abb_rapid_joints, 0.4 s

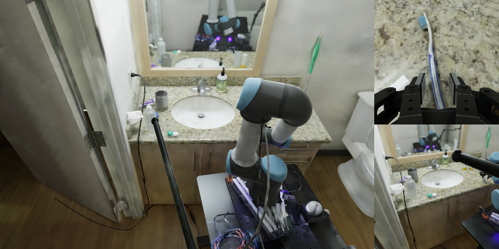R joints -209 -95 156 -184 -103 20, 358 -109 38, 35 -46 -82, -79 -61 0, 29. Camera -574 487 1015, 72 -12 -69, -16 -99 1
MoveAbsJ [-208.6,-94.7,156.1,-184.0,-103.4,20.0], vmax, fine, tool0;
g_MoveTo 29.3;

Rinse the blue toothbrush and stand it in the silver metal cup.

MoveAbsJ [-208.7,-93.3,156.4,-185.5,-103.3,19.9], vmax, fine, tool0;
